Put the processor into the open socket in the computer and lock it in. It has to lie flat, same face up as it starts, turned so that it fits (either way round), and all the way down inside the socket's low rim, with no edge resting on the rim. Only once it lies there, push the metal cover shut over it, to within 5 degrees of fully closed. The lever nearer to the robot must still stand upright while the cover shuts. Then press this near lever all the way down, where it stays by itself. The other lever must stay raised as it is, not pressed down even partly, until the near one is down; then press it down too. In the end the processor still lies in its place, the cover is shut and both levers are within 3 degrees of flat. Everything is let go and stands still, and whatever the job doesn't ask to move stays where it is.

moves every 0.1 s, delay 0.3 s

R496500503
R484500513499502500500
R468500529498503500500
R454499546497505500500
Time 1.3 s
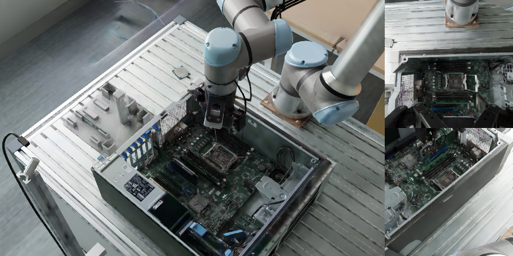C555 R515743425502600508574504432083

R447499561497506500500
R446499574497507501500
R450499584497507501500
R459499590497507502500
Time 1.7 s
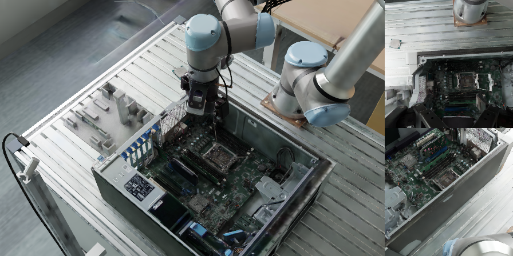C555 R503743437503600505571502429083

R469500588498507502500
R479500580499506502500
R487500564499505502500
R493499541499503501500
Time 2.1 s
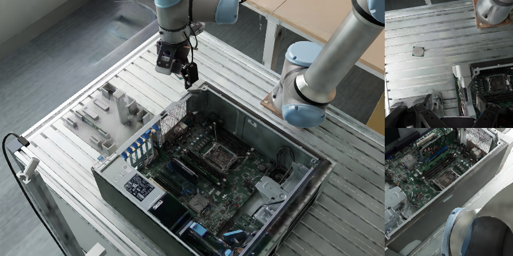C555 R486743468502600501564500423083

R497499518
R499500504
hold
hold
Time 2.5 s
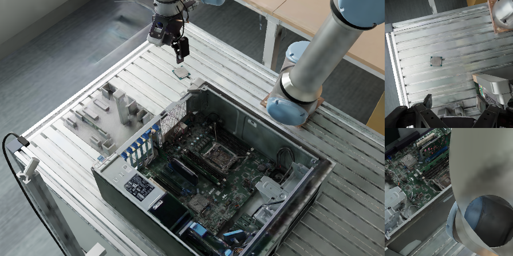C555 R481743489500600500559500419083

hold
R498506505
R496524517
R495548531
R499568543
R506577547
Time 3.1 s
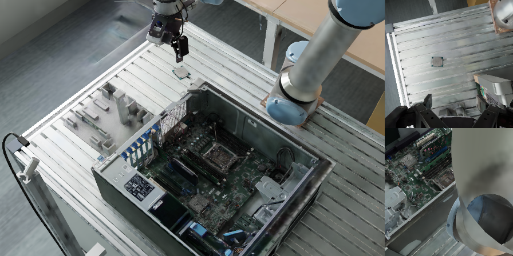C555 R481744490500600500559500419083

R515578546
R521570538
R522555528
R516535516
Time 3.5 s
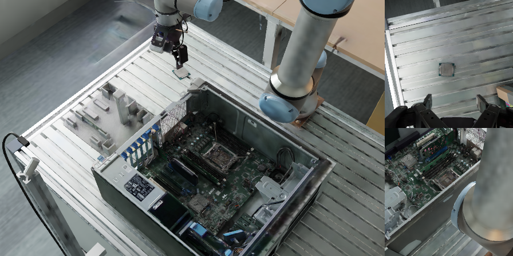C555 R481768506500600500559500419083

R507515507
R502504501
hold
hold
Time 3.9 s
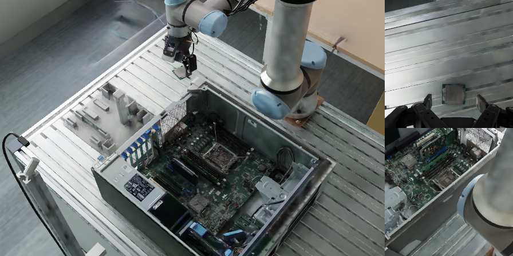C555 R488787515500600500559500419083

hold
R500501500500501500460
R500502500500501500460
R499503499500501500462
R500503499500500500479
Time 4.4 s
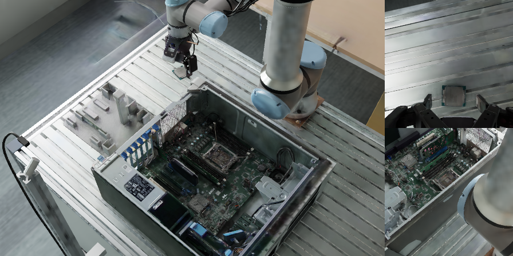C555 R488787515500600500559500419083

R500503499500500500494
R500503499
R499503499
R499502499
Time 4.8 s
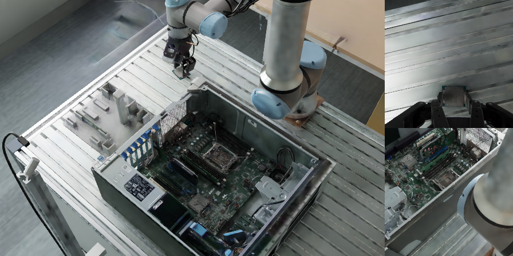C555 R488788515500600500558500419044

R500502499
R500502500
R500502500
hold
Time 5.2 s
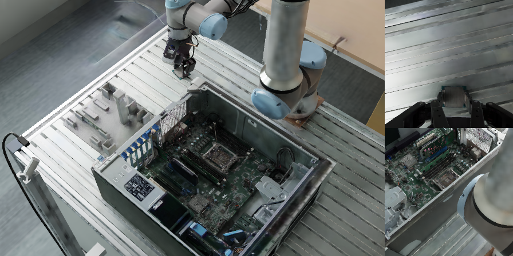C555 R488789515500600500558500419044

R500501500
hold
hold
R500501499
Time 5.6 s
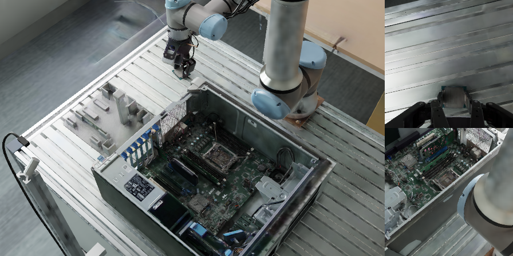C555 R487789515500600500559500419044

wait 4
R501500499500501500460
R500498499500501500460
R501498499500500500460
R500497499500500500462
R500498500500500500462
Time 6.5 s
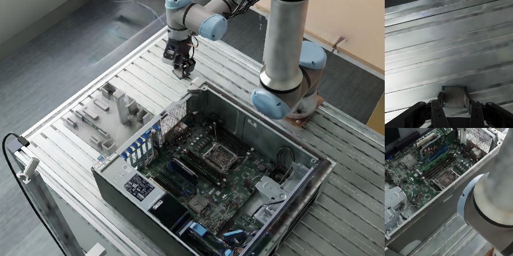C555 R488789515500600500558500419041

R500497499500500500462
R499489500
R499479500
R499459501500499500490
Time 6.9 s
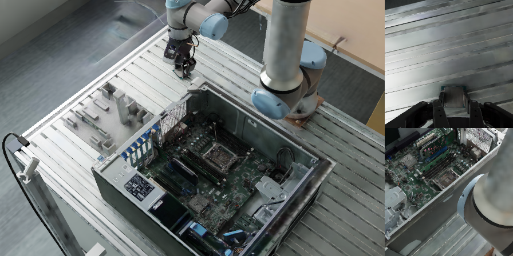C555 R488789515500600500558500419038

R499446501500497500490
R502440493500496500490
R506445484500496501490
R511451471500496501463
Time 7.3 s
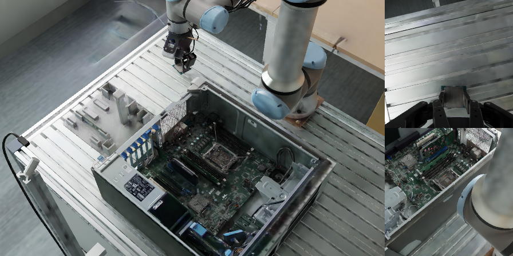C555 R488779515501600500559499419038

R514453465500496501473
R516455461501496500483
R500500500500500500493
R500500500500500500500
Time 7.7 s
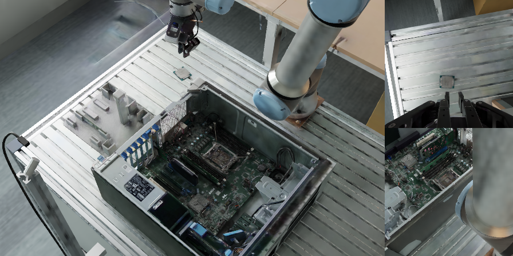C555 R491760508500600500563500422012

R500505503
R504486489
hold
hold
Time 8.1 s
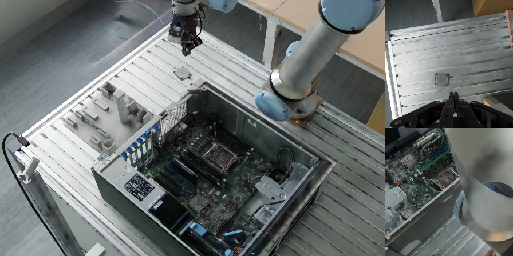C555 R493755504500600500564499423000

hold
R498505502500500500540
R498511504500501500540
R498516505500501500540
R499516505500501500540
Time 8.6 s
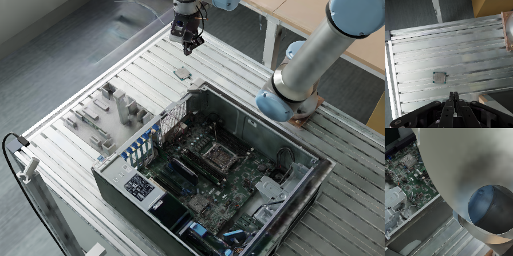C555 R493754502500600500564500424001

R498516505500501500538
R498515505500501500526
R498515504500500500514
R499516504
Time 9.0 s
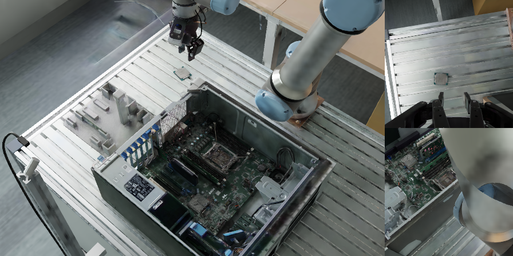C555 R492759504500600500564500423046

R499516505500500500500
R499516505
R498516505500501500500
R499516504
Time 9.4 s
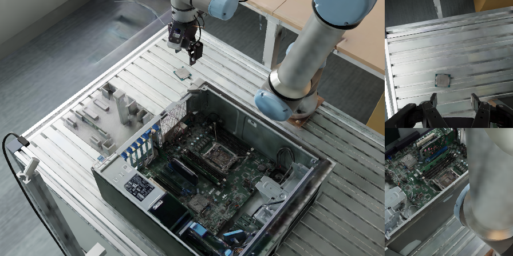C555 R492764506500600500563500423066

R499516505
R499515504500501499500
R498516505
R498515504
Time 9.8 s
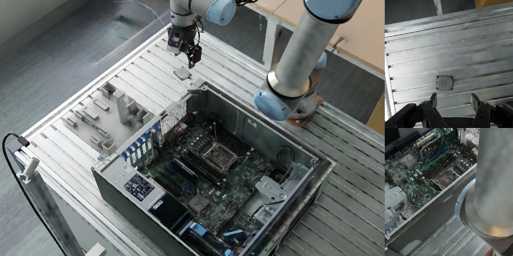C555 R491770508500600500563500422066

R499514504500501500500
R499513503
R500511503
R499510502
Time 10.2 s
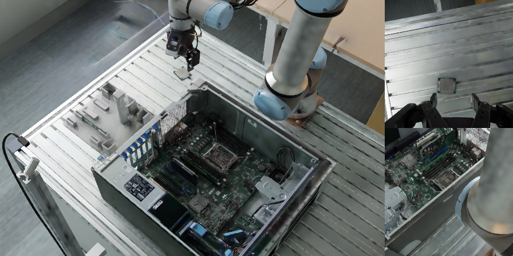C555 R490775510500600500562500422066

R500509503
R499509502
R500508502
R500507501
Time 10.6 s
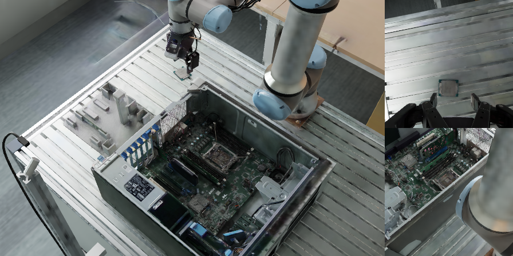C555 R489779511500600500561500421066

R500507501
R500506501500501500500
R500505502
R500505501
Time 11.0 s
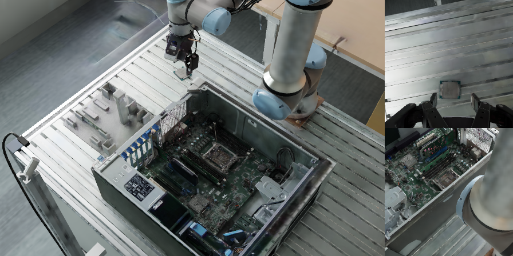C555 R489781512500600500561500421066

R500505501
R500504500
R501503500
R501503501
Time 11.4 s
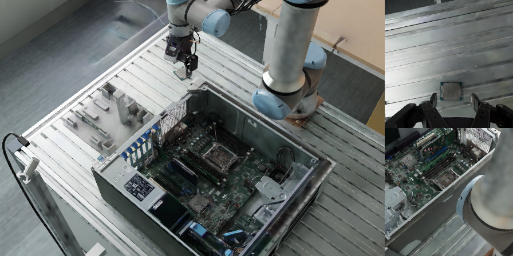C555 R489783513500600500561500420066

R501504501
R500504501
R500503500
R500503500
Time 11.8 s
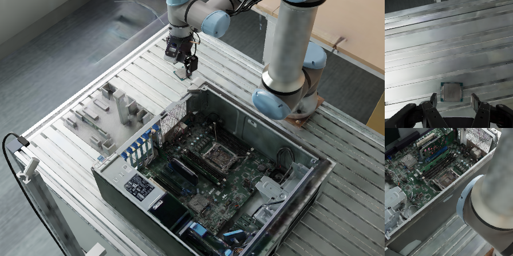C555 R489784513500600500561500420066

R500503500
R500503500
R501503500
R501503500
